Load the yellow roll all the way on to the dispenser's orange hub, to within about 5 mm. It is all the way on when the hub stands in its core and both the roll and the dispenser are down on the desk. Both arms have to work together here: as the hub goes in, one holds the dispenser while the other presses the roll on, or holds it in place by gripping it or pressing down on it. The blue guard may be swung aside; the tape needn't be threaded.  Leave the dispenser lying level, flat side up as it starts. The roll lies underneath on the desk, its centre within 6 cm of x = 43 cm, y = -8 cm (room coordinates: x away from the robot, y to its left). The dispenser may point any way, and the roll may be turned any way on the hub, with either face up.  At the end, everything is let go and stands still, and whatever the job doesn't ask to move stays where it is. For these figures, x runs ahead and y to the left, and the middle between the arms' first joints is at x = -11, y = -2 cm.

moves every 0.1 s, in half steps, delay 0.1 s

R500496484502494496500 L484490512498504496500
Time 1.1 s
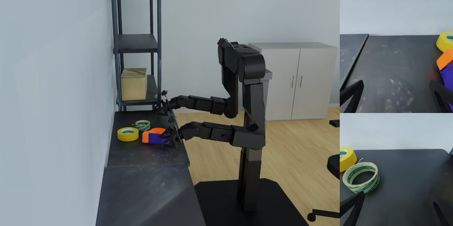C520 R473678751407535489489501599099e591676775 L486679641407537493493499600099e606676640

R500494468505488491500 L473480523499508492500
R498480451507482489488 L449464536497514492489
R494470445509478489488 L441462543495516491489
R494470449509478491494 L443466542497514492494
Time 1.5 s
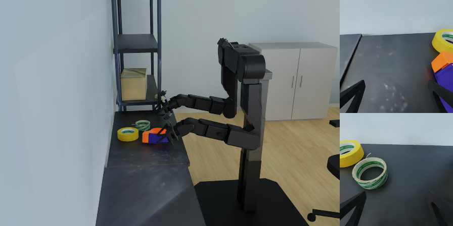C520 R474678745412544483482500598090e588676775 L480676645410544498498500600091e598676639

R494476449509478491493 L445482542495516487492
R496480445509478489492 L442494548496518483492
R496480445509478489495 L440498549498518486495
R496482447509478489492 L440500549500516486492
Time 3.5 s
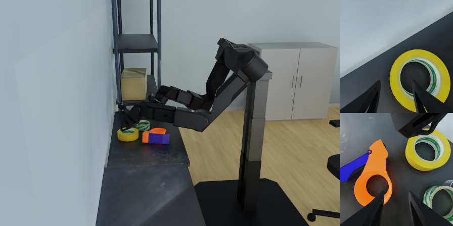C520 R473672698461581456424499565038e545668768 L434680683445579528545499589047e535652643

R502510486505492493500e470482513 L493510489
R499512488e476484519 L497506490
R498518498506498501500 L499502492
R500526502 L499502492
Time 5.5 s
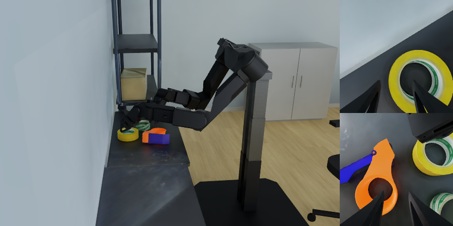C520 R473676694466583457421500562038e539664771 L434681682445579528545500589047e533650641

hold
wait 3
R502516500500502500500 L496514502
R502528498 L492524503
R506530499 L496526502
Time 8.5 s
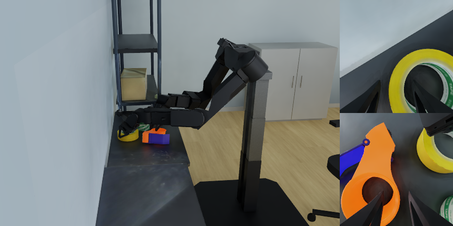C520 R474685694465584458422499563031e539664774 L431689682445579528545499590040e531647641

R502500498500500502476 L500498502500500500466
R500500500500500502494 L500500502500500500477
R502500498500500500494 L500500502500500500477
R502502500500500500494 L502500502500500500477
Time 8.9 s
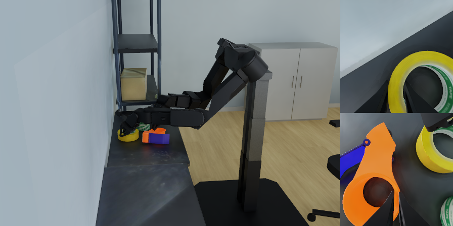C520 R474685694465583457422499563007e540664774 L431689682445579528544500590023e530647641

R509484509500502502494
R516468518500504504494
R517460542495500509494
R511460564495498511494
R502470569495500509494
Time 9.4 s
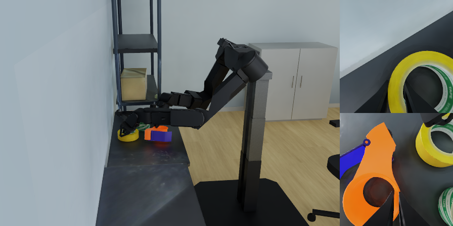C520 R477682698464583457422499563007e542664778 L431689682445579528544500590023e530647641

R500470566495500509494e514484570
R503468563493498509494e514480572
R498472566499498510494
R491472563497510512494 L504490502
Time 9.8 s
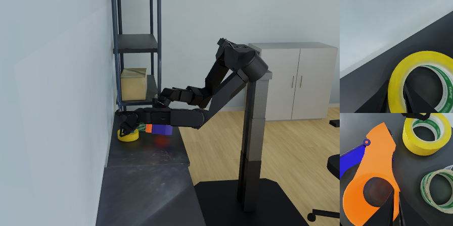C520 R478678711461580455422497562007e545662791 L431689682445579527544500590023e531647642

R481462560490520517494 L508482503
R483462556492520517494 L507474505
R475470556494522513494 L527478509
R466468548494522513494 L547480509e538534482
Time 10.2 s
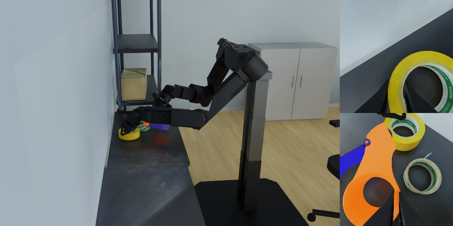C520 R475674721450575456429494570007e550661798 L433687684446580527544500590023e532649641

R469472539497520510494 L562486517e550542482
R476478529499516506494 L563490511
R480482520500514504494 L545494509
R478482516498514504494 L527498509
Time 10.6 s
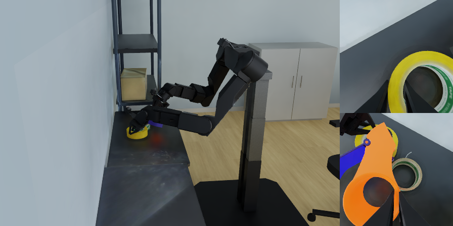C520 R470672728442573462439492579007e552661798 L445687687446580527544499590023e540656640

R476482513498514504494 L512506499
R473484509498514504494 L505502494
R471482503496512504494 L501500492498500502523
R470482503496514504494 L499498492498500502523
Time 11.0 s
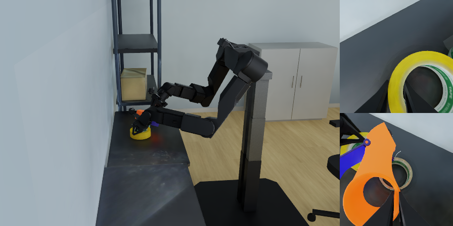C520 R467671731439573468445491583007e551661798 L448689688446579528544499590023e544659640

R469482506498514504494 L499496492500500502521
R471482505496514504494 L501502492
R469480505496514504494 L501480492502504504500
R470482503496514504494 L501460492505506509500
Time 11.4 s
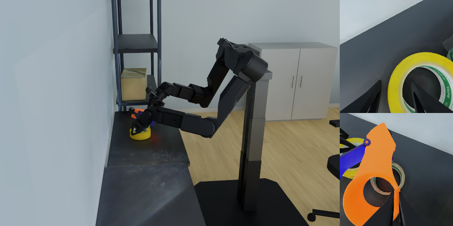C520 R463671734436572473453491588007e550662795 L447688689445579528545499589044e544659640

R468482498498516504494 L511460489510510515494
R468484494498518502494 L521472488514514520494
R456482477496512502494 L536498486516514520489
R444482461496508504494 L542512485514514520493
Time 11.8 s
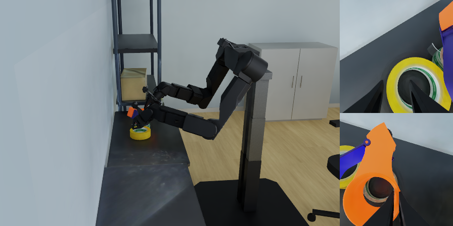C520 R458670735434572481463491592007e546662790 L449680690439569539553499585037e547660636

R440486447496506504494 L542510489514514520488
R449494432498504502494 L537506490514514520492
R470498444 L525504489509508511500
R479496437 L526506487509508509493
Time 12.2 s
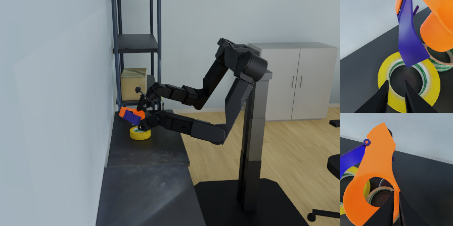C520 R448669727432571484468491594007e538661781 L456681690434555551562500579023e556663630

R479494435498502502494 L527500493512512516493
R482490433 L526508487509508509500
R497492435 L518514482504504502500
R504494452 L511504489504504504500
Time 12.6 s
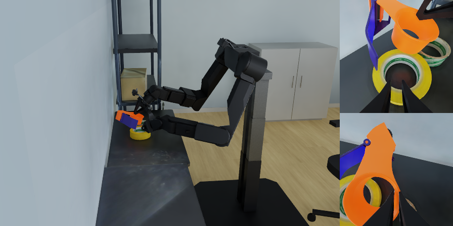C520 R445670718432572484469491595007e535661773 L460681690434546559567500574016e560664626

R506496450 L509504491504502502500
R508492451 L509508489502502500500
R507490459 L511508491
R504490468 L507508489502500500500
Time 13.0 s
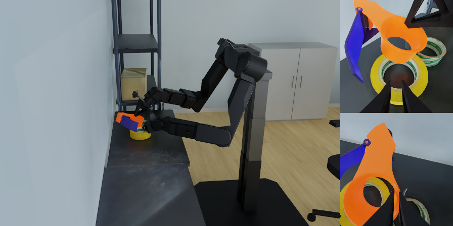C520 R446671712432571484469491595007e534662768 L461681690434543562569501573016e561664625

R507494475 L507506489
R510496479 L505508489
R514498480 L503506488
R517500478 L503506490
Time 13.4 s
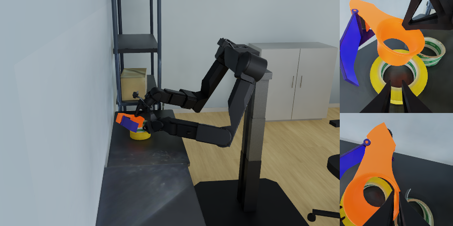C520 R447671710432571485469491595007e534662767 L461681690434542562569500573016e562664625

R517498476 L503506490
R513490477 L503506490
R506486481 L503506490
R504484482 L503506488
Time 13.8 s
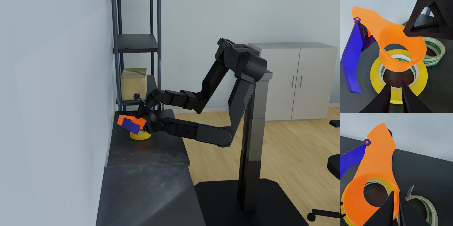C520 R449673709432572485469491595007e536663767 L461681690434542562569500573016e562664625

R504486482 L503506490
R504486482 L503504494
R504486482 L502502498
R504486482
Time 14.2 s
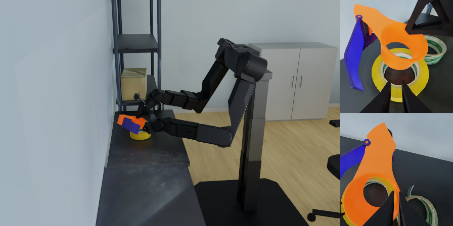C520 R449673709432572485469491595007e536663766 L461681689434543562569501573016e562664624

R504486482 L502502498
R504490486 L502502498
R502494496
L502502498
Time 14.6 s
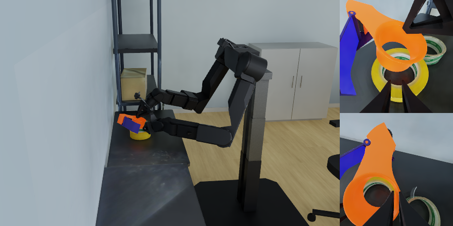C520 R449671707431571483468492595007e536663765 L462681689434542562569500573016e562664624

hold
hold
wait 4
R502506498498496498494 L504500500
R504512496498492498494 L506500501
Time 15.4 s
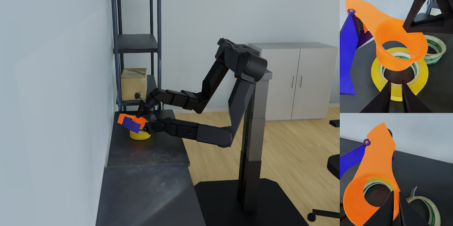C520 R450671707431571483468492594007e536663765 L462681689434542562569500573016e563664624

R506516499498490498494 L510502503500498500500
R506512505 L508502501
R500514514 L508502503
R498516516 L508500503498498500500
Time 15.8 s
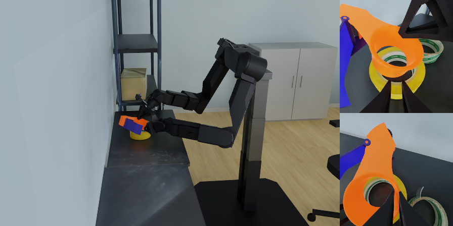C520 R451672704433571478463494593007e537664765 L464682689434542562568500573016e564665624

R498516516 L506500503
R498514518 L506500505
R494510517
R494510517
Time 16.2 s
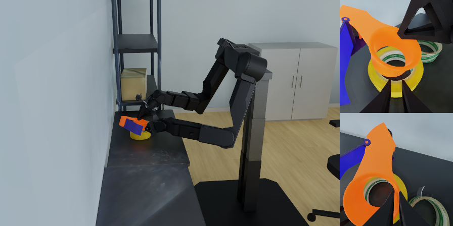C520 R451673704433571478463494593007e538664766 L465681689433542561567499574016e565665624

R494510517
R494510517
R494510517
R497506512
R499504506
hold
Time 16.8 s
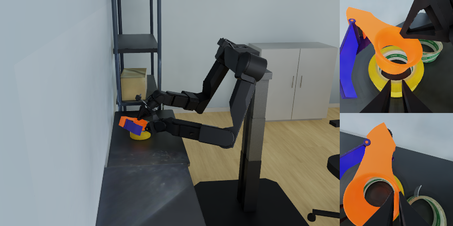C520 R451674706433571479464493593007e538664767 L464682689433542561567500574016e565666624

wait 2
R500500500 L498512502
R500500498 L496524504
L500538502
L506548499
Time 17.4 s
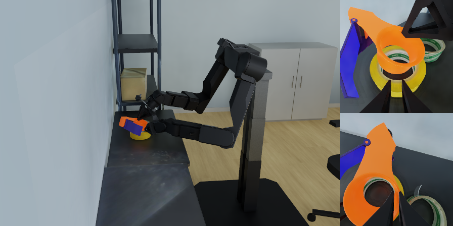C520 R451674706433571479464493593007e538664767 L464683689432542560567501574016e565666624

R502508498 L512542501
R504516498 L512542499
R512516501 L512540499
R524518505 L512540499497500492500
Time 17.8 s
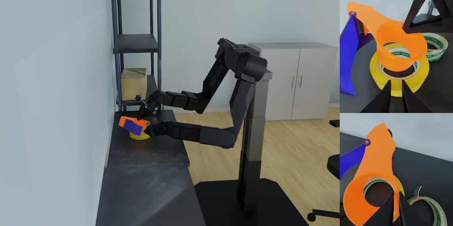C520 R451675706432571479464493593007e538664767 L463685688431539561567502575016e566666625

R523512507 L514540500497500492500
R521504508 L514540500497500492500
R513502508 L514540500497500492500
R509508505500500498494 L514538500497500492500
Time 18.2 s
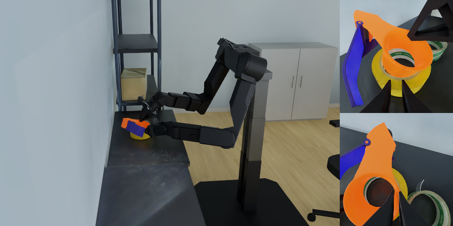C520 R454677707433571478463494593007e540665768 L464685689431538561567502574016e566666625

R504514502502500486494 L514540500497500492500
R500520502503500474494 L514538500497500492500
R490522497503500472494 L512540497495500489500
R485520490505500474494 L512538497495500489500
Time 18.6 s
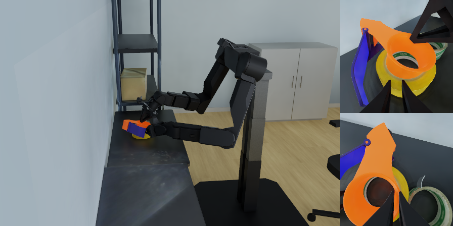C520 R455679708441578480463496593007e539664768 L464685689431538562567502574016e566666625

R487522486504500480494 L512538499497500492500
R488520484504500486494 L512538497497500492500
R493512487501500492494 L512540497497500490500
R494506485 L512538497497500490500
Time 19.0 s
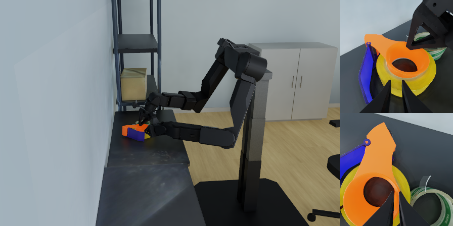C520 R453684708451586483463497593007e534662766 L464685689431538561567502574016e566666625

R496510485498500498494 L512538497497500492500
R497516488 L512538497497500492500
R499518488500500496494 L512538497497500492500
R501522490e490494497 L512538497497500490500
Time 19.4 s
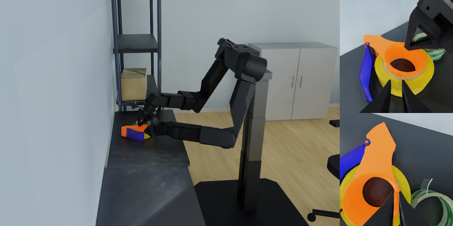C520 R452685707451585483463497593007e533661766 L463685689430538561566502575016e566666625

R503526490503502494494e490492497 L512538497495500489500
R505526493505498494494 L512538499497502492500
R507522495503498494494 L514538500497502492500
R506522497503500494494 L514538500497502492500
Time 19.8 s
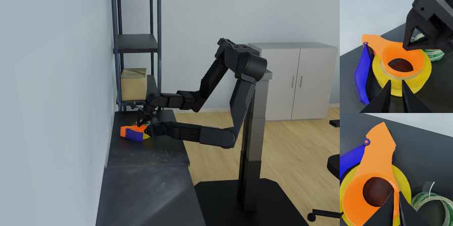C520 R451685706451585483463498593007e532660765 L463685689430538561566502575016e566666625

R508522497503500494494 L514538500495502489500
R508522497503500494494 L514538500495502489500
R508522497503498494494 L514538500497502492500
R508522497503498494494 L514538500497502492500
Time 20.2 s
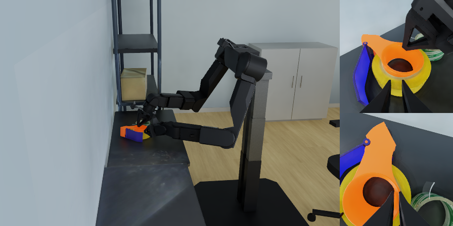C520 R451685706451585483463498593007e532660765 L463685689430538561566502575016e566666625

R508522499503500494494 L514540500497502492500
R508522497503500494494 L514538500497502490500
R508522497503500494494 L514538500497502490500
R504514498503500494524 L514538500497500492500
R502506498503498494524 L514538500495500491500
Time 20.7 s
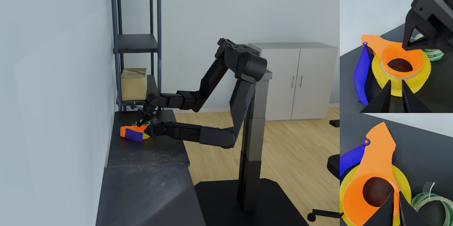C520 R451685706451585483463498593009e532660765 L463685689430538561566502575016e566666625

R500502500502498496521 L510526501497502490500
R498496502502500498506 L506512503497502490500
R498478502 L504494500497500492500
R500460502 L502476500
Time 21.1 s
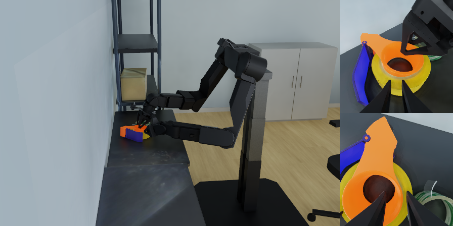C520 R452686706454587483462498593031e531660766 L464685689432541560566501575016e566666624

R503442508497500508500 L522458480
R506432517494502513500 L541444460
R513448528494504515507e511502542 L542456452
R517468530492504515507e519506544 L526476465
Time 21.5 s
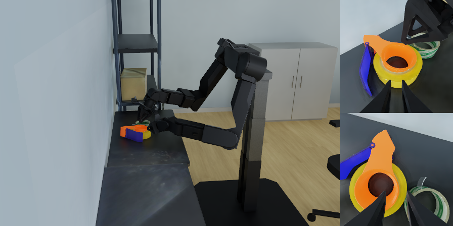C520 R453676708451585482464498593033e531659768 L469679685433543560567500575016e569666622

R521488529497500512500 L516482486
R520492516497500510500 L513484489
R515488510495500507500 L512490487
R511488511495500507500 L505496489
